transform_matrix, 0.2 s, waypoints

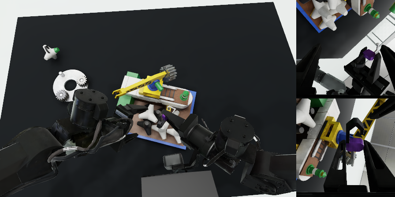R 328 -15 200, 65 67 -36, 27 24 93, 21. L 318 60 190, 27 -66 -70, 69 -38 62, 81. Camera 230 41 677, 30 -2 -95, -7 -100 0
right matrix: -0.708 0.268 0.653 0.328 0.706 0.243 0.666 -0.015 0.019 0.932 -0.361 0.200; gripper: 0.021
left matrix: 0.676 0.686 0.270 0.318 0.650 -0.381 -0.657 0.060 -0.348 0.620 -0.703 0.190; gripper: 0.081

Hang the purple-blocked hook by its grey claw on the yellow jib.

right matrix: -0.555 0.460 0.693 0.341 0.755 -0.071 0.652 0.023 0.350 0.885 -0.308 0.208; gripper: 0.000
left matrix: 0.739 0.522 0.425 0.333 0.666 -0.474 -0.576 0.128 -0.099 0.709 -0.699 0.193; gripper: 0.082
